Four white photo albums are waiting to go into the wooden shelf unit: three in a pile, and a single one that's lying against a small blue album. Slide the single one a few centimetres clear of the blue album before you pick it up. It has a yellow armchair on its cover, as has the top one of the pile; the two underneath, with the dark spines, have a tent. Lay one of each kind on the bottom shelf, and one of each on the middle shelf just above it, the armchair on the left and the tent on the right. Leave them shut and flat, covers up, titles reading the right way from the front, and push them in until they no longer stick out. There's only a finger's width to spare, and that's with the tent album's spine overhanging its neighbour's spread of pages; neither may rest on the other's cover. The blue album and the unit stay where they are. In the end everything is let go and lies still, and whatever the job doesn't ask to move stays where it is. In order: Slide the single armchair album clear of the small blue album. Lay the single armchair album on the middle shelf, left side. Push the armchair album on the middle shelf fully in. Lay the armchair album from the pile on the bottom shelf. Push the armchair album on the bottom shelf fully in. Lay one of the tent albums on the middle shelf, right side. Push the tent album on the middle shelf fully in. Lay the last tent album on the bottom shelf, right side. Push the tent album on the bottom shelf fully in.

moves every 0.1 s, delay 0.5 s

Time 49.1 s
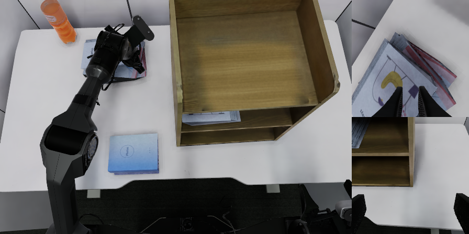C571 R586672266490550586599502511099 L463701371499588547559538429018

L495505497506507519500
L499500500506506514500
L502500500505504511500
L503500500503502506500
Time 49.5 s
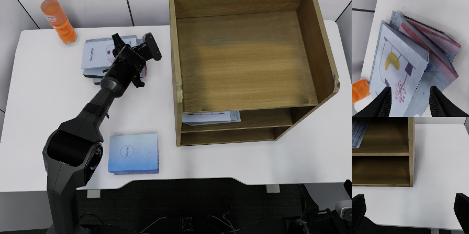C571 R586672266490550586599502511099 L460705364477583550537555425043

L502502499501501503500
L500504498
L499504498
L499504498
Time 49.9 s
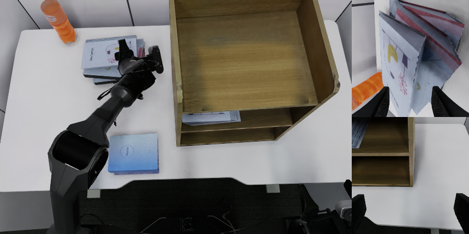C571 R586672266490550586599502511099 L458706363464574556517565426045

L500504497
L500504498
L500503499
hold
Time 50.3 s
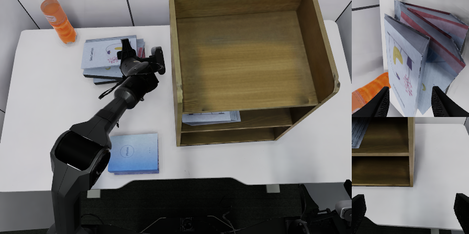C571 R586672266490550586599502511099 L459705364463572559514567427045

hold
hold
hold
L501505504500501500500
L501509509500502500500
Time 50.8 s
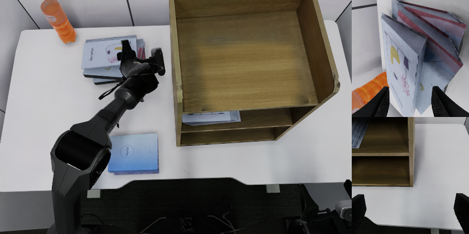C571 R586672266490550586599502511099 L458706364462572558514566427045

L500515516500504501500
L499517523500505501500
L497513524501504501500
L494509522501503500500
L494504518501502500496
L495501515
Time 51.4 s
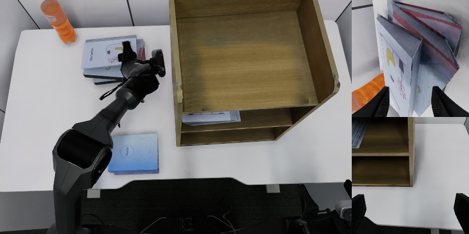C571 R586672266490550586599502511099 L459709364462573558512566425045

L496500512
L497499509
L498499506501500499477
L499499503501500499477
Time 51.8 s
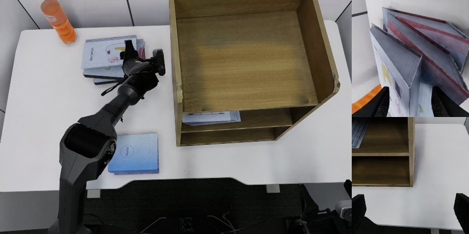C571 R586672266490550586599502511099 L458715370464573558509565425044

L499499502501500499486
L498499502501500499486
L497493503503499498488
L497488503505498497490
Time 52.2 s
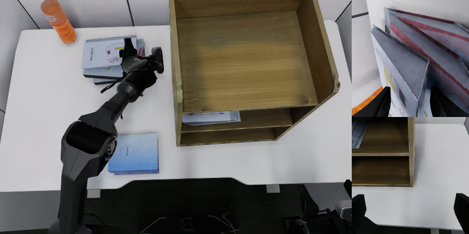C571 R586672266490550586599502511099 L457716372464572559508565425038

L497484503507497496490
L496479504508496495490
L496481504507496496490
L497483504505497497490
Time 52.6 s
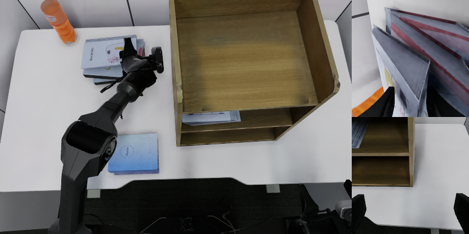C571 R586672266490550586599502511099 L457716373464572559508566425034

L498482503505498498490
L498479502505499499490
L499474500506499500490
L501469499507499501490
